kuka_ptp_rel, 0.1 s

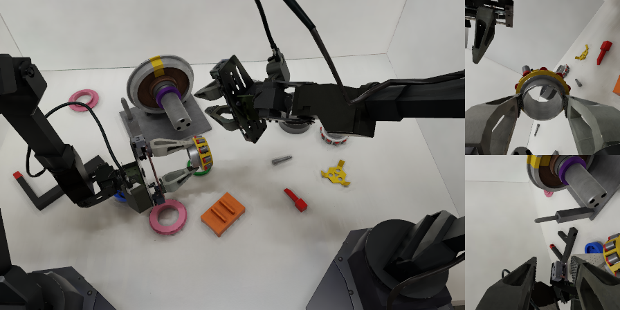R joints 37 -12 50 -49 -12 131, 304 -12 269, 58 67 -47, -31 -36 -88, 31. L joints -11 38 52 64 -90 59, 277 32 141, 24 -97 -1, -49 -11 -87, 50. Camera -119 -3 715, 56 -8 -83, -15 -99 -1

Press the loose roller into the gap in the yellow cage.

R: PTP_REL {A1 -1.79, A2 1.37, A3 -0.08, A4 -3.27, A5 -3.82, A6 -1.44}
R: GRIP(32.0)
L: GRIP(6.7)
